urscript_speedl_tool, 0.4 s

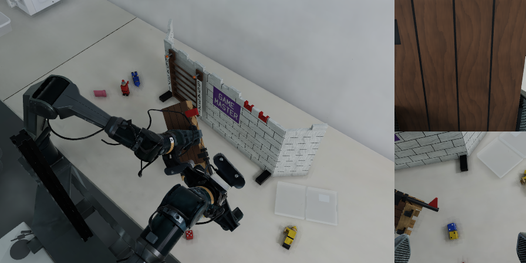R 44 749 391, 33 79 51, 63 21 -74, 99. L -46 876 644, 37 70 61, -89 46 2, 87. Camera 1010, -1 79 61, 100 1 0

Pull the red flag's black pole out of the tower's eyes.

speedl(in_tool([0.026, -0.149, 0.175, -0.06, -0.62, 1.26]), a=5) # right
rq_move(116) # right
speedl(in_tool([-0.080, 0.219, 0.073, -1.01, 0.56, -0.91]), a=5) # left
rq_move(137) # left
